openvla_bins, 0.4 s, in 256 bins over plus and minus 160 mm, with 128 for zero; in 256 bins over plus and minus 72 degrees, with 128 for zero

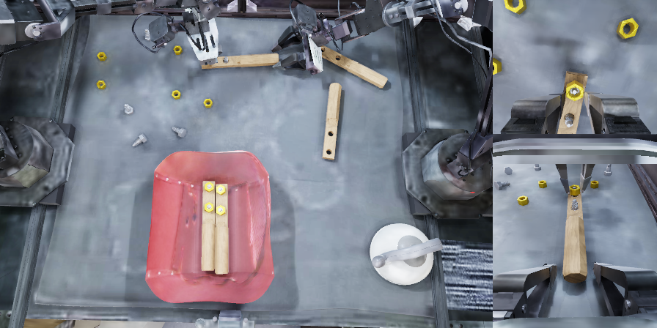R 73 -263 932, -85 22 48, -7 -95 31, 40. L -89 -259 913, -2 31 95, -23 -93 30, 18. Camera 831, 0 -30 -95

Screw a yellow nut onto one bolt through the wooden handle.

128 128 128 128 128 128 161 127 130 130 128 154 207 0
